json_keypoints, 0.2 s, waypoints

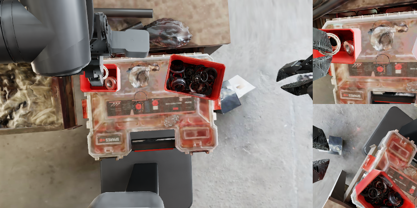R 286 -415 185, -14 21 -97, 83 56 0, 18. L 320 70 151, -25 9 -96, -97 -1 25, 8. Camera 260 -83 769, -3 0 -100, -4 -100 0
{"right": {"points": [302.9, -439.6, 301.4, 270.0, -425.0, 185.4, 301.4, -404.0, 185.3]}, "left": {"points": [350.0, 59.4, 266.2, 306.3, 70.0, 154.1, 333.4, 70.1, 147.1]}}

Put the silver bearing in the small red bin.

{"right": {"points": [302.9, -439.6, 301.5, 269.5, -425.1, 185.5, 302.0, -403.4, 185.4]}, "left": {"points": [363.5, 89.0, 240.5, 321.0, 104.1, 128.8, 340.2, 105.2, 123.4]}}
